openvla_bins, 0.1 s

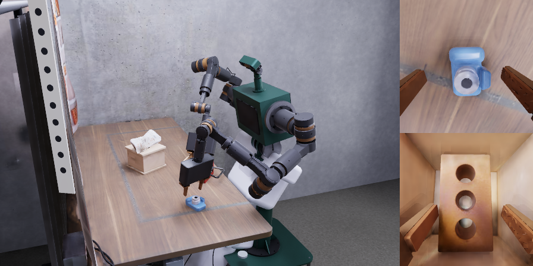R -12 152 1801, -19 97 -12, -93 -14 34, 61. L -29 234 1520, -14 86 49, 75 -22 62, 71. Camera 817, 0 -94 -34

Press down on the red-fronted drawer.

129 120 126 129 128 127 212 128 128 128 128 128 128 255
